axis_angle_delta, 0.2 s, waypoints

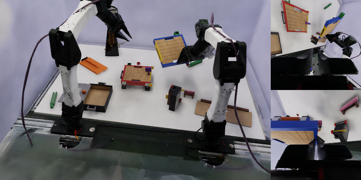R 348 -155 194, 36 36 -86, -78 -39 -48, 6. L 325 107 324, 41 -54 -73, 23 -72 66, 18. Camera -714 -79 863, 77 11 -63, 14 -99 0

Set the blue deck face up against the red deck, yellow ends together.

right position: -1.1 0.8 -7.0; rotation: -0.09 0.82 -0.57 22.9; gripper: 0.0
left position: -0.1 0.0 0.1; rotation: 0.07 -1.00 -0.02 0.5; gripper: 1.8
